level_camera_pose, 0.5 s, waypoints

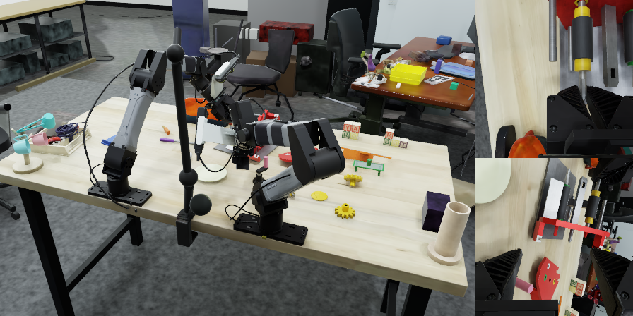R 16 613 1194, -6 53 85, 5 -85 53, 93. L -16 642 1460, 68 73 -11, -50 34 -80, 9. Camera 740, 0 49 87, 100 0 0
R504653548494553585505415553093 L496660615568573489450534420009

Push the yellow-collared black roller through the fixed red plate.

L498661613567573489450534420000
